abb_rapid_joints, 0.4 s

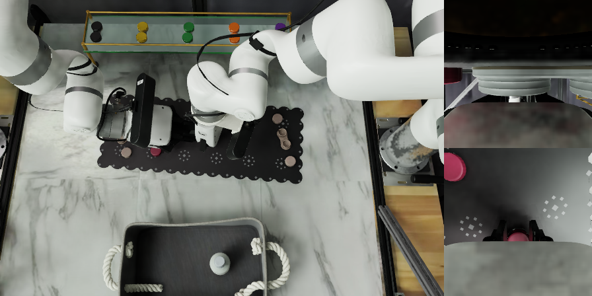R joints -4 22 -56 1 35 192, 34 -46 20, 0 0 -100, -95 31 0, 28. L joints 7 23 -36 185 56 -180, 43 3 25, 0 -94 -34, 100 0 0, 23. Camera -340 -81 978, 34 1 -94, 1 -100 -1
T_ROB_R: MoveAbsJ [-3.9,22.4,-55.9,1.3,35.1,191.7], vmax, fine, tool0;
T_ROB_R: g_MoveTo 27.7;
T_ROB_L: MoveAbsJ [6.8,23.5,-36.0,185.3,56.1,-180.3], vmax, fine, tool0;
T_ROB_L: g_MoveTo 22.7;

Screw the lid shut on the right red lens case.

T_ROB_R: MoveAbsJ [-3.4,22.7,-56.5,2.2,35.2,225.0], vmax, fine, tool0;
T_ROB_R: g_MoveTo 20.9;
T_ROB_L: MoveAbsJ [6.6,23.5,-36.1,185.5,56.0,-180.3], vmax, fine, tool0;
T_ROB_L: g_MoveTo 16.7;
